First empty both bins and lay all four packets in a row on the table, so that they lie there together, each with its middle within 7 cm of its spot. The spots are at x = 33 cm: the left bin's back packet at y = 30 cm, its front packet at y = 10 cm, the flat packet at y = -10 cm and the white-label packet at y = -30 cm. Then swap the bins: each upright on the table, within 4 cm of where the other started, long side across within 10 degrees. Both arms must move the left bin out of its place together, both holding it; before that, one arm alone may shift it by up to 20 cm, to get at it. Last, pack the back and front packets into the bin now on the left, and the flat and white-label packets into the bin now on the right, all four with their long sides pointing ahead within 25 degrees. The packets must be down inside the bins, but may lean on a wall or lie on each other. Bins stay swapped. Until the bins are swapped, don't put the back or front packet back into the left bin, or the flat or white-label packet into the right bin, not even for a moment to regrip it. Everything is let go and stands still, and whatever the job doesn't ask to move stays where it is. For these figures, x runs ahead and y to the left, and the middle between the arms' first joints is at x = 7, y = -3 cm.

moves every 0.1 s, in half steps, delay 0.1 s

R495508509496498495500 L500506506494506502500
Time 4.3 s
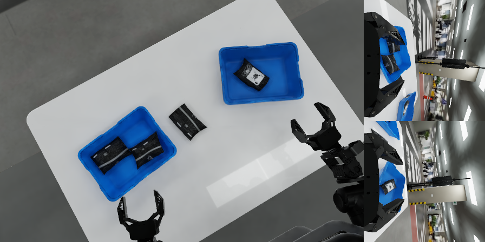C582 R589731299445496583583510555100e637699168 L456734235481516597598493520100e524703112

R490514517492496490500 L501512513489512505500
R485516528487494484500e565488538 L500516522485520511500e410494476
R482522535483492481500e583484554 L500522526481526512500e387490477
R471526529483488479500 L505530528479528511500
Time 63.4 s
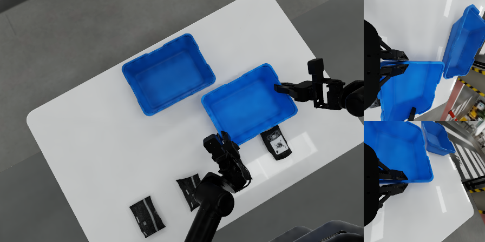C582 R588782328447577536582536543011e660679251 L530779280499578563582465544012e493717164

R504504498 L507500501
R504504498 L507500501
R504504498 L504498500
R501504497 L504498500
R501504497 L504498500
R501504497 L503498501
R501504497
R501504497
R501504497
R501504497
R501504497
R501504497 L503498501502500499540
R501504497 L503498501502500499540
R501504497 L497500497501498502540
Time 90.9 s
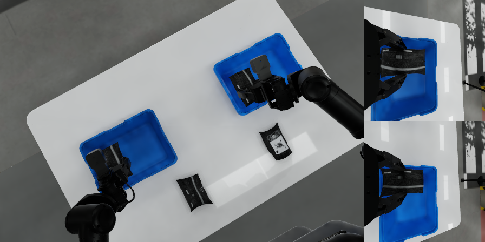C582 R555766324480591536589502545070e631694259 L428769252481591536589501545075e448686153

R508542540 L491544515
R513546547 L495552515
R505550528 L495546513
R499554509 L495540509
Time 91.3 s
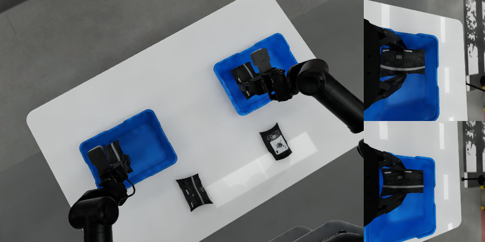C582 R558774333480591536589501546070e628693262 L427778255481591536589501545075e450688158

R497554497 L498534505
R497544499 L498528505
R497528499 L499518503
R496520500 L500512504
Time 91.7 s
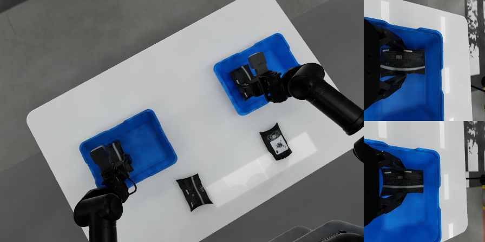C582 R558784333481591536589501545070e625694262 L427785255481591536589501545075e451691160

R496518502 L498512505
R496518502 L500512504
R494514502 L498508505
R494512502 L498508505
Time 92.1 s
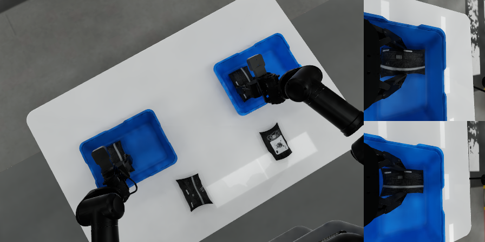C582 R558788333481591535589501545070e624695261 L427788255481591536589501545075e452692160

R495510504 L498508505
R496512502 L498506505
R494508502 L499504507
R496504502 L499500507
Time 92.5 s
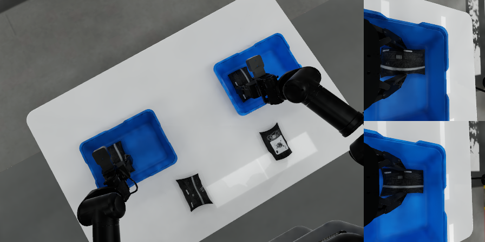C582 R558790333480591536589501545070e623695261 L427790254481591536589501545075e453692161

R497504499 L499496507
R499504498 L497494508
R498504496 L497494508
R498504496 L498496505
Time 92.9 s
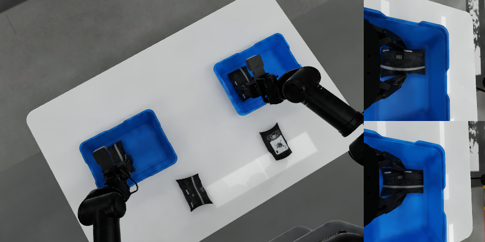C582 R558790333480591536589501545070e623695261 L427790255481591536589501546075e453692161

R498504496 L499498503
R498504496 L499498503
R498502496
R498502496
R498504496
R498502496
R498502496
R498502496
R499502498499500498518 L500500500499500498514
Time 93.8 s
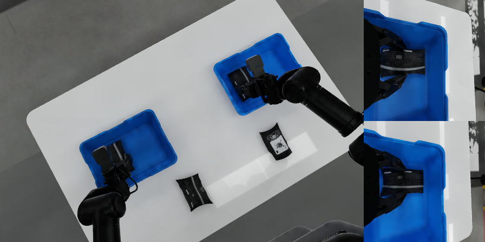C582 R557791333480591536589501545070e623695261 L426790255481591536589501546075e453692161

R499502498499500498518 L500498500499500498514
R501500497499500498516 L499498498500500500512
R501494502500500500508 L501498497500500500506
R500472504 L500476496
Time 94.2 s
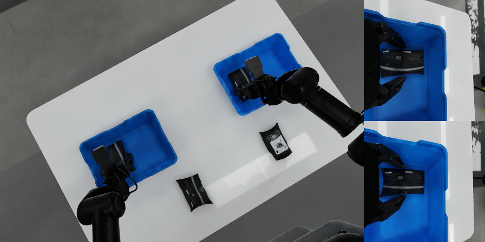C582 R557791332481592535589500546086e622695261 L426789256481591537589500545088e452692161

R500452506 L501454497
R500422511 L502420499
R499404509 L508398499
R505414496 L527418491
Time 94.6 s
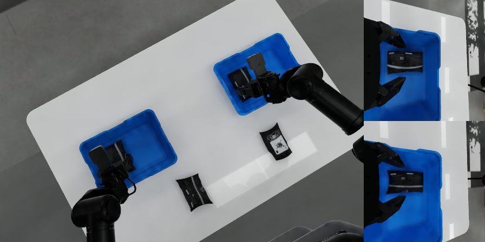C582 R558781332482592535589501546088e626694262 L427777255481591536589500546088e450689158

R511434480 L550452484
R516450472 L565474475
R519468466504500500500 L564488476502502499500
R523486456 L565500475e516516459
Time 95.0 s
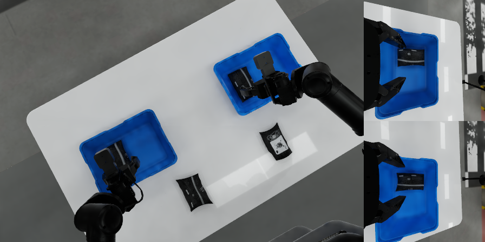C582 R560769327481592536589500546088e633693260 L436767252481591537589500546088e449687151

R527500444503500501500 L573510468502502499500e519518462
R517498469e528512469 L550506484
R519498468e526510468 L548508480
R522498459 L555504477
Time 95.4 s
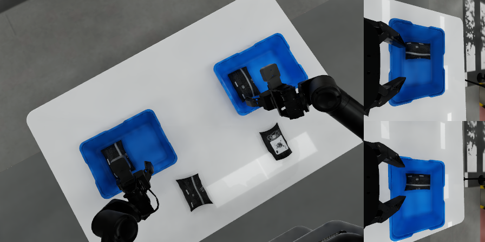C582 R564769317481591537589500546088e641695253 L448768247481590539589500546088e452689145

R528502447503502501500 L574510469501504497500
R517500467 L548508480
R519500468 L547508478
R525498461 L557504476
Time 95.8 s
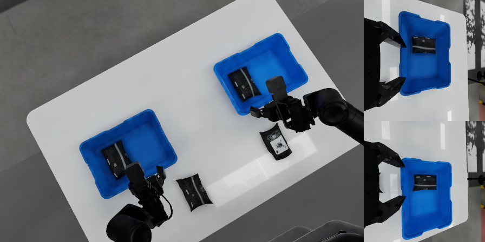C582 R568769308480591537589501545088e648695246 L458769243481590540589499545088e454691140

R529504449504500500500 L577510471502502499500
R519500468 L551508481
R518500465 L552508479
R523498460 L558506478
